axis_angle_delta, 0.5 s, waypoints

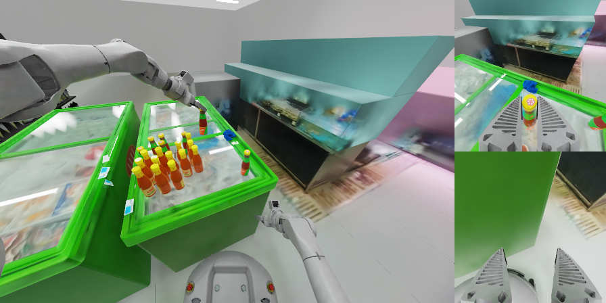R 435 -220 -78, 48 2 -88, 2 -100 -1, 119. L 804 167 469, 60 -44 -67, -63 -77 -6, 35. Base. Camera 60 24 761, 77 0 -64, 0 -100 0

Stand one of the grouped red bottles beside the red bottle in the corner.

right position: 0.0 0.0 0.0; gripper: 11.9
left position: -8.0 -15.7 -11.2; rotation: -0.07 0.04 -1.00 14.8; gripper: 0.0
base: 0.0 0.0 -0.3
